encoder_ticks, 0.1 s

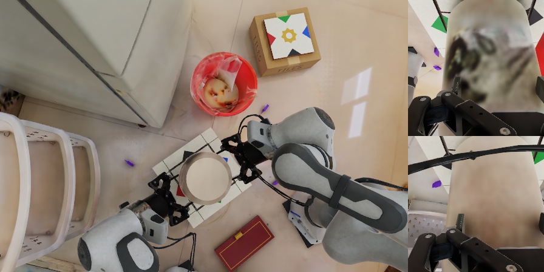R joints 22 -32 -2 -161 56 131 -107, 326 -56 261, 1 69 -72, -100 1 -1, 88. L joints -29 -35 15 -162 -47 132 107, 326 86 261, 1 -70 -72, 100 0 1, 88. Camera 373 42 1100, 8 -11 -99, -49 -87 5
2302,1681,2022,215,2689,3543,833,88,1715,1653,2224,201,1514,3547,3266,88

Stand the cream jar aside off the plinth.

2310,1675,2025,229,2693,3526,851,87,1707,1642,2214,210,1508,3535,3243,88
